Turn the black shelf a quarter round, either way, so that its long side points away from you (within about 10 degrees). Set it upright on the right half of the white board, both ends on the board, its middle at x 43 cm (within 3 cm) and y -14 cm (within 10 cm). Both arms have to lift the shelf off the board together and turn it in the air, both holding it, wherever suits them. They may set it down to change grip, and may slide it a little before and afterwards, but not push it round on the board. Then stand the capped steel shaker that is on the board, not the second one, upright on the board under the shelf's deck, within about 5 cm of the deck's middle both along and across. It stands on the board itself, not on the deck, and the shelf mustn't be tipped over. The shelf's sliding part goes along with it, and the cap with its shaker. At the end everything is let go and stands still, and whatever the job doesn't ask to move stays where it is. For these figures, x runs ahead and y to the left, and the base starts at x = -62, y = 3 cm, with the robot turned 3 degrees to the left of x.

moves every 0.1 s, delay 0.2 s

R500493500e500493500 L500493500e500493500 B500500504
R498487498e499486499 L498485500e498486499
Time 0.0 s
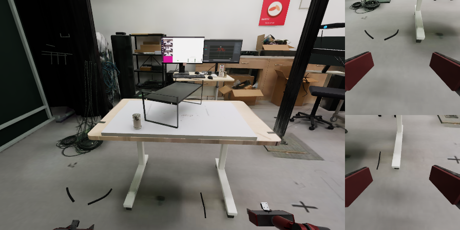C524 R608696389502567574600498499092e611658256 L392705375498565576600504499091e388660240 E500524

R498483498e499482499 L497481500e498482499
R499482499e500482500 L498482499e499482499
R500482500e500482500 L498482499e499482499
R500482500e500482500 L498482500e498482499
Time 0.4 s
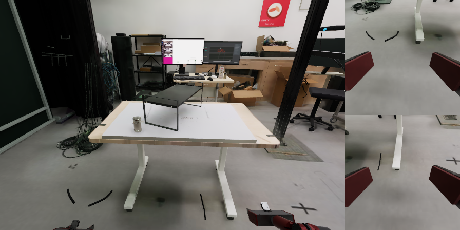C524 R608696389502567574600498499092e611659256 L392705375498565576600504499091e388662240 E500524

R499482500e500482500 L499481500e498482499
R500483500e500482500 L499481499e499482499
R500483499e499482499 L498482499e499482499
R500482499e499483499 L498482500e499482499
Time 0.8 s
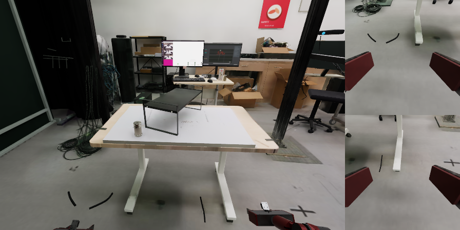C524 R608696389502567574600498499092e611659256 L392705375498565576600504499091e388662240 E500524

R499482500e500482500 L499482500e499482499
R499482500e500482500 L499482500e499482499
R500482500e500482500 L498481499e499482499
R500482500e500482500 L498482499e498482499
